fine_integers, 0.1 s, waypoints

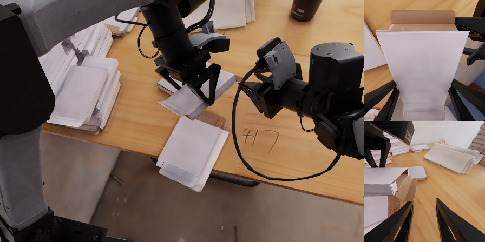R 392 -35 92, 53 72 -44, 81 -58 4, 44. L 327 74 115, -26 -34 -90, -51 -75 43, 87. Camera 40 -10 558, 43 19 -88, 23 -97 -10
39209,-3460,9178,-20680,-10927,-13125,4391,32672,7397,11488,25983,-8012,-2084,8658

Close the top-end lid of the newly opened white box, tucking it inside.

38897,-2641,10318,-20080,-10879,-13040,4428,32649,7342,11513,25935,-7969,-2190,8334
